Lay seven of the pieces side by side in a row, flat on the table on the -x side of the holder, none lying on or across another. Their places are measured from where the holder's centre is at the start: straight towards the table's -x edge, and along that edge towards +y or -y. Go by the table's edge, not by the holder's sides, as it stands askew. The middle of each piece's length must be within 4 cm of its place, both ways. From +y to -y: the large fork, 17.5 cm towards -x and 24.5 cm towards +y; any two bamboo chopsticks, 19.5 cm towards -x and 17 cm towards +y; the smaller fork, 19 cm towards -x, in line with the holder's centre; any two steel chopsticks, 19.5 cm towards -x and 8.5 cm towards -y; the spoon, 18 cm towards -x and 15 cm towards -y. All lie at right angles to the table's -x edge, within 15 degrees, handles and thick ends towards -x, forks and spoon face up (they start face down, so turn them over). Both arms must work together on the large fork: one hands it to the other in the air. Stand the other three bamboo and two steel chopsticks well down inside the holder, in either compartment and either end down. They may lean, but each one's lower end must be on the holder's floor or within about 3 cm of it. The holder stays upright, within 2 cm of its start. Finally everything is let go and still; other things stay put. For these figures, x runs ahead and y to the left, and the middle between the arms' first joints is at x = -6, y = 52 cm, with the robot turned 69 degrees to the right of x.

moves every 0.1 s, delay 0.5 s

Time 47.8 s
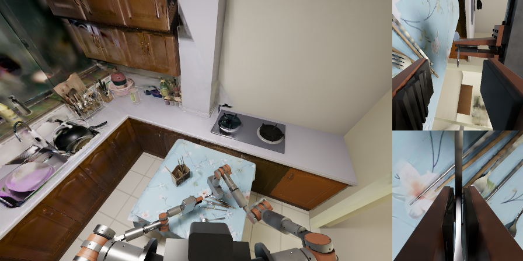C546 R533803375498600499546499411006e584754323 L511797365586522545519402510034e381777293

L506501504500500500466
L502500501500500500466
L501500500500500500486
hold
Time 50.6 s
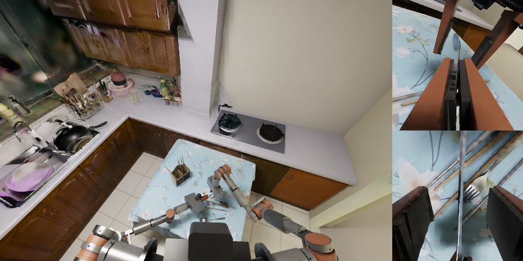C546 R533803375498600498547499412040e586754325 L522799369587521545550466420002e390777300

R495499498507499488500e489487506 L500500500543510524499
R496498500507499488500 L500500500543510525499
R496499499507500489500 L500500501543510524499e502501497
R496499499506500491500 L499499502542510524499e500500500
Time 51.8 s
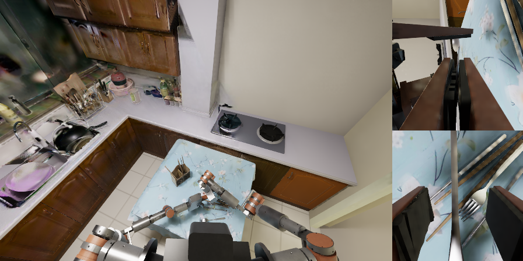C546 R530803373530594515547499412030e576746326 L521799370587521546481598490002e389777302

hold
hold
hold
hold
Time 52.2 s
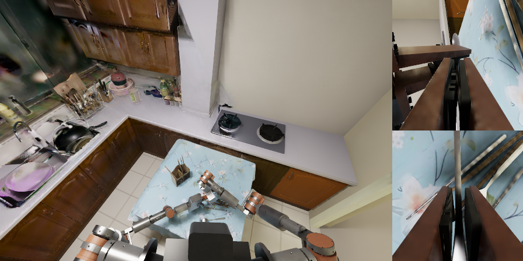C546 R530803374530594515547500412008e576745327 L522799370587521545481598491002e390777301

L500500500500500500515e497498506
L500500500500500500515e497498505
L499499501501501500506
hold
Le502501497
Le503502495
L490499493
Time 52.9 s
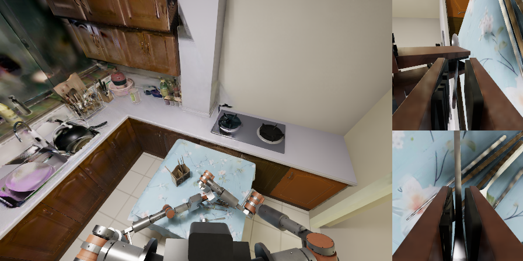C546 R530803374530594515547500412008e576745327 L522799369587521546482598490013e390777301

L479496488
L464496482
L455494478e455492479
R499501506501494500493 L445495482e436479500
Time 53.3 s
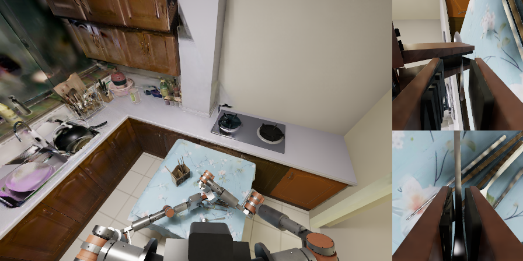C546 R530803374530594515547500412008e576745327 L521798370587520545481598492017e388777302

R499502512502487499493e509495511 L438494488
R500503519502479497493e513494514 L438496492e426450534
R500502526503473496493 L441498495e437446535
R500503531504467495493 L448499497
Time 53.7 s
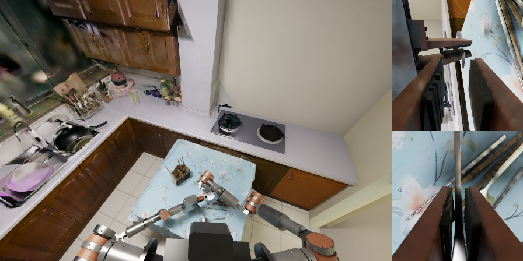C546 R530803374530594515547500412008e576745328 L511795365587520545482598491017e379775295

R500505535505462494493 L453500497
R500505537505460494493 L462500498
R500505537505460494493 L467501499
R501505537505460494493 L475501500
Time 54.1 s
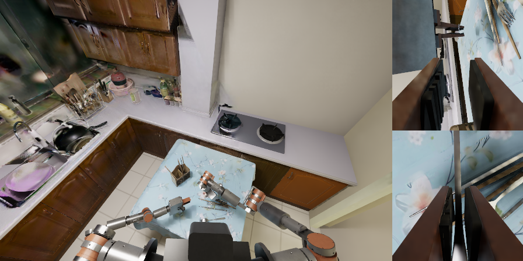C546 R530804380528593525567500425008e580744331 L486792361587520545483598490017e352761304

R501506536505460494493 L480502500e489488495
R502505536505461494493 L489502500e494497491
R502505536504461494493 L495503500
R502505534504464495493e525494508 L498502501
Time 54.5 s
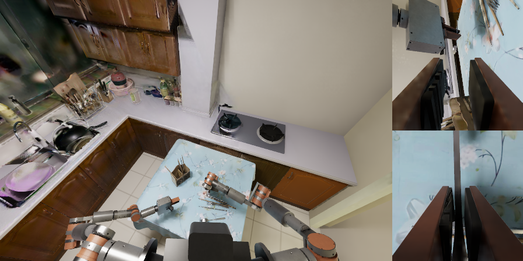C546 R529806395515589544597496474008e591743336 L468790361587520545482598491017e336743312

R503504533504467496493e519495506 L498502501
R501504528503470496493 L498502501
R501504527503472496493 L499502500
R500507524503475497493 Le500503494
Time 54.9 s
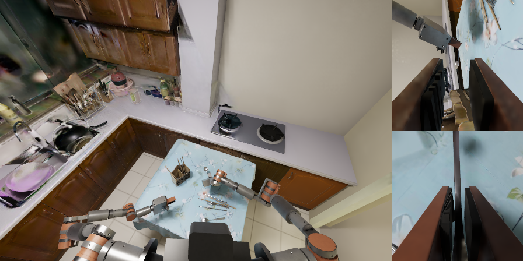C546 R528808409492585552593487536008e605741342 L462789361587520545482598491017e333738312

R501512521502478497493 Le500503494
R501520513501486498493
R499524507501494500493
R499523502
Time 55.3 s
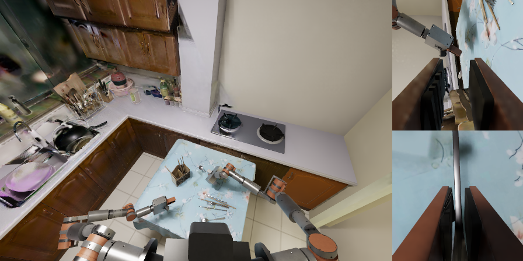C546 R528811422472584546562479576008e612738345 L462789361587520545482598491017e332738312

R499520499
R498514499
R499511499
R500506499
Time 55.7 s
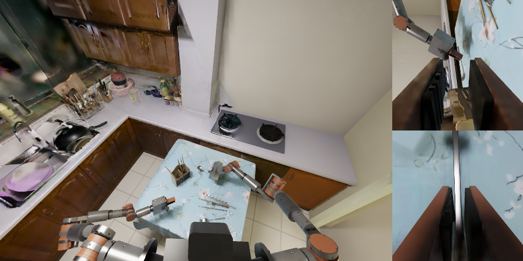C546 R529816430463584541538473589008e608735346 L462790361587521545481598490017e332739311

R499502499
R499500500500499500514
R500500500500499500510
hold
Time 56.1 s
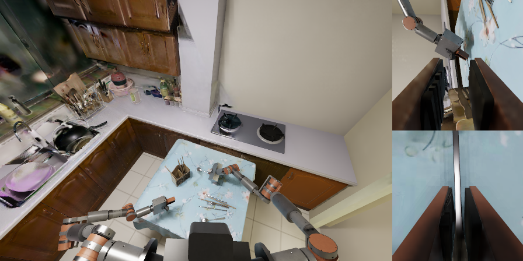C546 R529823431463584540537473589008e603737345 L462790362587521545482598490017e332739311

hold
hold
hold
hold
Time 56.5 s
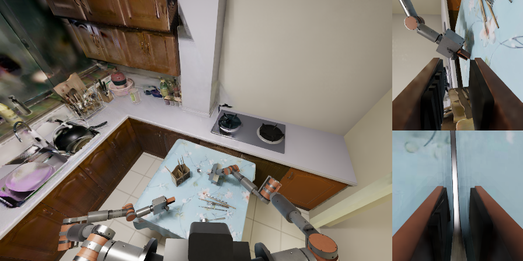C546 R529824431462584540536473589017e602737344 L462790362587521545482598490017e332739311

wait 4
R500489500
R500478500
R503469491499499499500
R505463483498499498500
R512478463496497496525
R515493445494495495525
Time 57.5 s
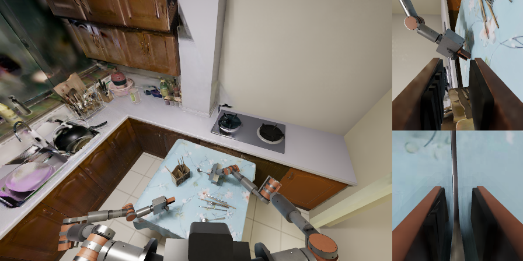C546 R529824430462584540536474589018e603737344 L462790362587521545482598490017e332739311

R518501439493495495507
R518501438493495495500e530511491
R518501438493495495500e525511490
R516501437493496495500
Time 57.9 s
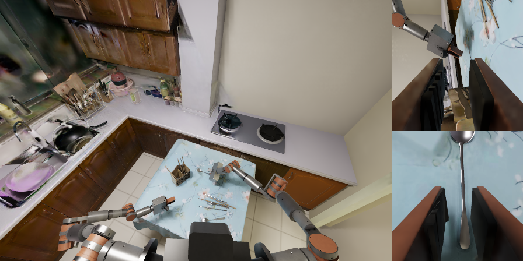C546 R529811423463585536535477591026e614735346 L462790362587521545482598490017e332739311

R516501438493496495500
R515501439492495495500
R515501445493496495500
R513500451494496496500e509509491
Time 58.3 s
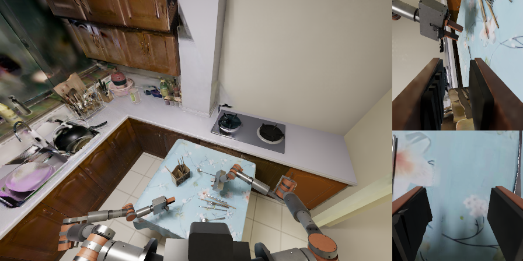C546 R535810397467591524527485595043e627737344 L462790362587521545482598490017e332739311

R510504461495497497500e507511490
R507508468496498498500
R504513482
R502517494
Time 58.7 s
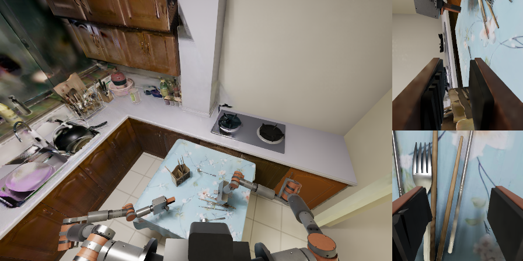C546 R540810372473595512520493598043e635740341 L462790362587521545482598490017e332739311

R501510499
R500503499
hold
hold
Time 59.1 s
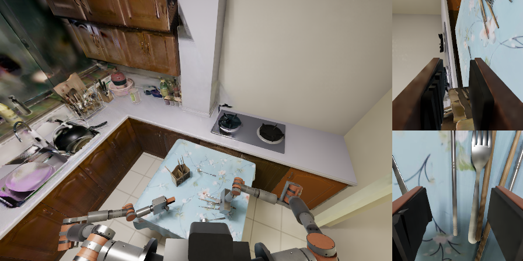C546 R543812356476597504516500599043e637743338 L462790362587521545482598490017e332739311

hold
R500504500500500500474
R500509500500500500474
R500514499500500500491
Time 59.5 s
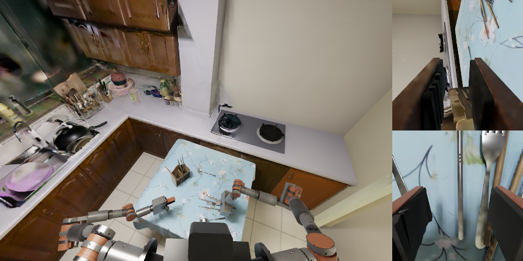C546 R544816355476597504516500599043e637744337 L462790362587521545482598490017e332739311

R500517499
R501516499
R501513499
R500510499
R500508500
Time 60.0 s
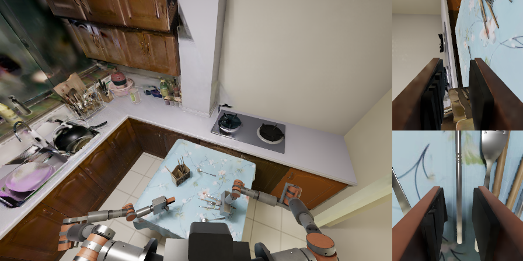C546 R544818355476597504516500599019e637745336 L462790362587521545482598490017e332739311

R500506500
R500504499
R500503499
R500503500
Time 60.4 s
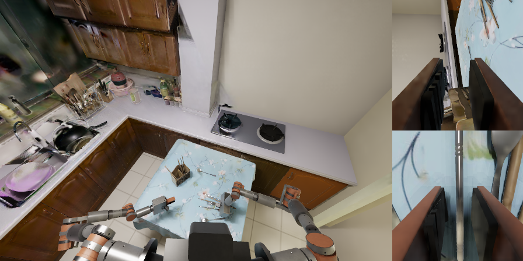C546 R544824355476597504516500599018e637747335 L462790362587521545482598490017e332739311

R500502500500500500482
R500500500500500500482
R500500500500500500494
R500500500500500500494
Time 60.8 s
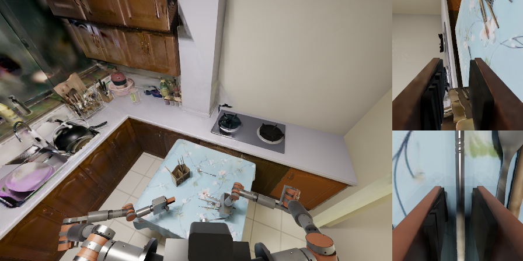C546 R544826355476597504516500599018e636748334 L462790362587521545482598490017e332739311

R500500500500500500494
hold
hold
hold
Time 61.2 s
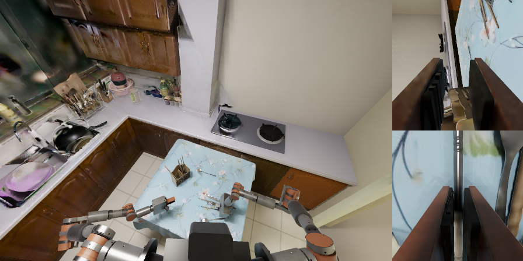C546 R544827355476597504516500599007e636748334 L462790362587521545482598490017e332739311

hold
R500491500
R500482500
R498473508
R496468517501501500494
R492478539503504500494
R488491556504506499494
R487497562504507499494e471497508
R485497562504507500494e468497506
R486499557504507500494
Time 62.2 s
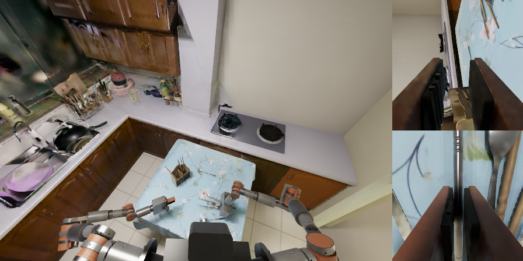C546 R544820356477597503516500599007e636746336 L462790362587521545482598490017e332739311

R486498555504506499494
R488498550503505499494
R488497547503505500494
R490498542502504500494
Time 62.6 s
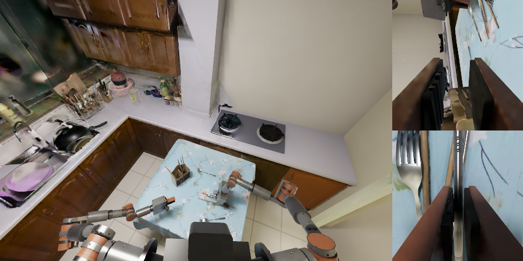C546 R541816379479597510525495597007e627742341 L462790362587521545482598490017e332739311

R490498537502504500494
R492508526502503500494
R495517515
R498520506
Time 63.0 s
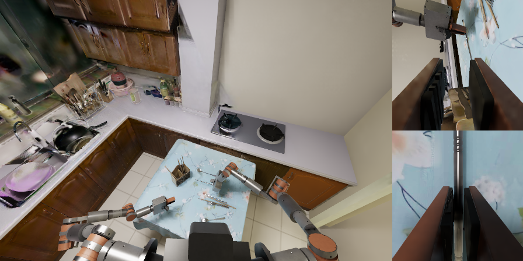C546 R537816402481597517533490594007e614738345 L462790362587521545482598490017e332739311

R499519501
R498515499
R499512499
R500506499
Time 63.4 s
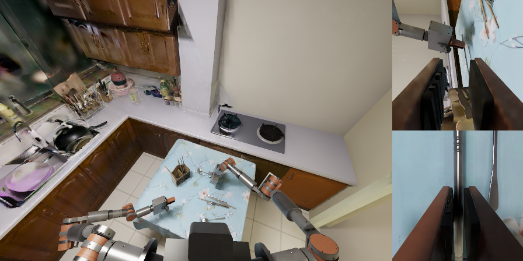C546 R534818416483596522537486592007e601732347 L462790362587521545482598490017e332739311

hold
R500500500500501500514
R499500500500501500509
hold
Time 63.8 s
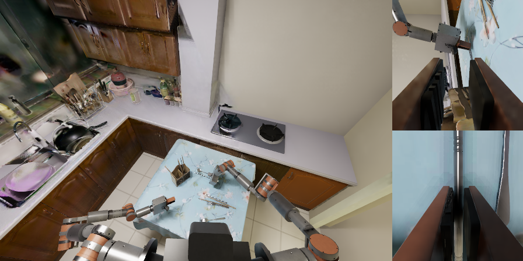C546 R534825418483596522537486592007e596732346 L462790362587521545482598490017e332739311

hold
hold
hold
hold
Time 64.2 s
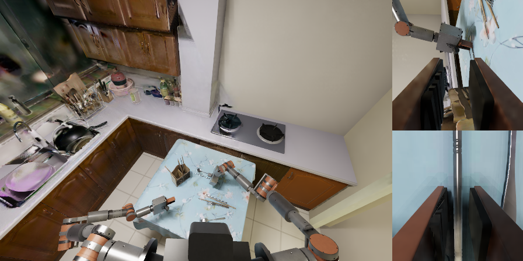C546 R534826417483596522538486592016e595732345 L462790362587521545482598490017e332739311

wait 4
R500490500
R500479500
R500470494500498500500
R499464488
R495477468499494500527
R491491449498490500527
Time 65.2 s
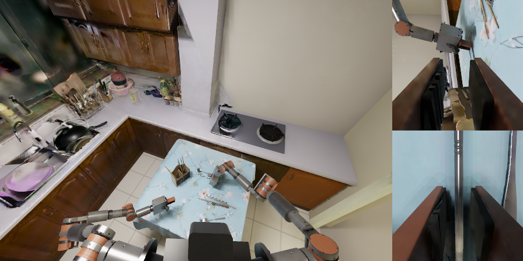C546 R534825417483596521538486592016e596732346 L462790362587521545482598490017e332739311

R491499440497489500509
R491500439497489500500
R490501439497490500500e510522486
R489500439497490500500e506522485
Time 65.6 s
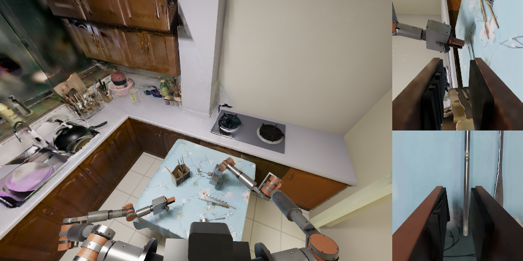C546 R532813412482596520535487593025e604733347 L462790362587521545482598490017e332739311

R489500438497490501500
R489500439497489501500
R490501440497489500500
R489500442497490500500
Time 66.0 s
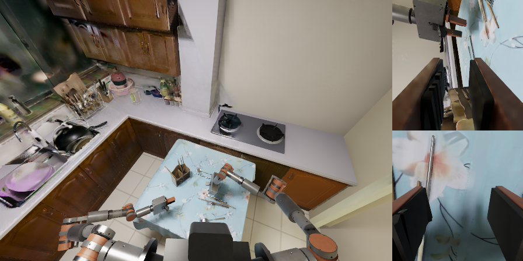C546 R527811388479597513520491598043e612739344 L462790362587521545482598490017e332739311

R490499448497491500500
R491499454498492501500e493514486
R493504463499494501500e494515485
R494509470498495500500
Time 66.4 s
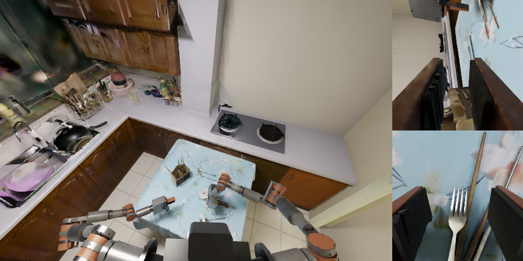C546 R522811363477597506505495600043e613746339 L462790362587521545482598490017e332739311

R497512484499497500500
R499515494
R501510498
R501503499
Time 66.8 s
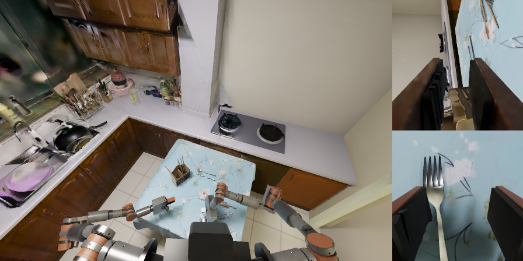C546 R517811342476597499493499600043e611750335 L462790362587521545482598490017e332739311

hold
hold
R500508500500499500495
R499515500500499500495
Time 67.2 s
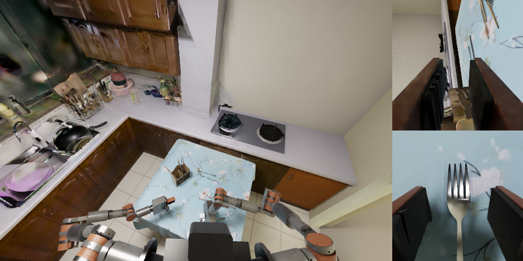C546 R515815335476597498490500599043e610754331 L462790362587521545482598490017e332739311

R500519500
R501519500
R501514499
R500510499
R500506499
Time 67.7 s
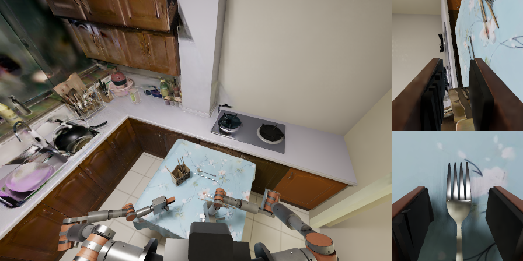C546 R515818336476597498489500599040e610754331 L462790362587521545482598490017e332739311

R500504499
R500503500
R500502500
R500501500500500500462
